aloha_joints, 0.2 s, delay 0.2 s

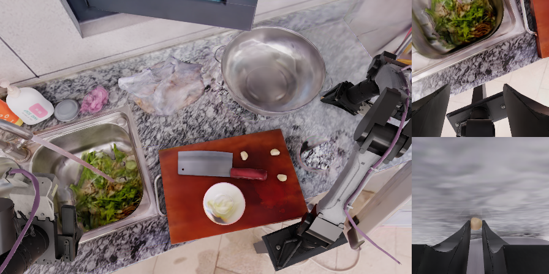R joints -46 136 108 -61 -17 97, 377 -588 12, 23 20 -95, -60 80 2, 13. L joints -24 60 82 -76 0 1, 188 227 272, 53 -23 -82, -41 -91 -1, 64. Camera 46 -25 859, 37 -13 -92, -34 -94 0
[-0.411, 1.050, 1.427, -1.332, 0.002, 0.009, 0.74, -0.811, 2.376, 1.879, -1.063, -0.304, 1.686, 0.15]

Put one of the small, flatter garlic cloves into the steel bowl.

[-0.411, 1.050, 1.427, -1.332, 0.002, 0.009, 0.74, -0.915, 2.336, 2.318, -1.518, -0.304, 1.554, 0.00]
